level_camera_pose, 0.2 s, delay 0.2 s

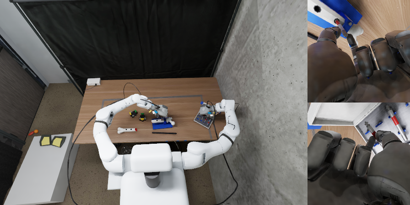R 449 1324 705, 30 93 21, 83 -14 -54, 4, tips -55 -157 226, -54 -168 228, -30 -144 134, -9 -147 131, 10 -154 123. L 60 1259 657, -2 97 25, 99 -1 11, 16, tips -58 155 221, -57 179 222, -30 153 127, -9 155 123, 10 161 115. Camera 1392, -1 84 54, 100 1 0
R612831426530593521583486446004t500500500i500500500m500500500r500500500l500500500 L515815414498597525599499511016t500500500i500500500m500500500r500500500l500500500

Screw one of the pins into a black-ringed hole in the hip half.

R612831426530593521583486446001 L514815415505597525598500481018i500499500
